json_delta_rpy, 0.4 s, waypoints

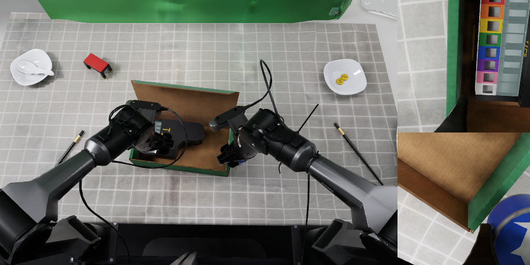R 211 -86 125, 8 7 -99, 49 -87 -2, 53. L 237 152 93, 12 4 -99, -12 -99 -6, 70. Camera 2 2 856, 34 2 -94, 2 -100 -2

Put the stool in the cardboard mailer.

{"right": {"position": {"x": 3.1, "y": 45.2, "z": -3.3}, "rotation": {"roll": -0.3, "pitch": 0.7, "yaw": 0.5}, "grip": 0.41}, "left": {"position": {"x": 15.0, "y": 51.9, "z": 10.9}, "rotation": {"roll": 1.9, "pitch": 1.5, "yaw": -2.3}, "grip": 0.73}}
